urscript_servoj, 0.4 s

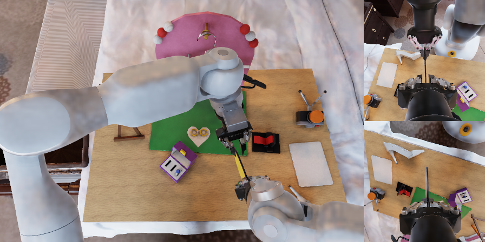R joints 80 47 -97 140 -14 21 -61, 343 -121 319, 42 1 -91, -39 90 -17, 4. L joints -61 -76 89 -82 -52 -20 71, 403 -88 362, -28 -30 -91, -35 92 -19, 20. Camera 167 26 1077, 40 8 -91, 14 -99 -2
servoj([1.4038, 0.8283, -1.6891, 2.4486, -0.2386, 0.3651, -1.0633]) # right
rq_move(244) # right
servoj([-1.0732, -1.3254, 1.5487, -1.4374, -0.8991, -0.3459, 1.2344]) # left
rq_move(205) # left

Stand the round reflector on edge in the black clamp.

rq_move(255) # right
servoj([-1.1062, -1.3063, 1.5217, -1.3778, -0.9457, -0.3701, 1.3262]) # left
rq_move(206) # left
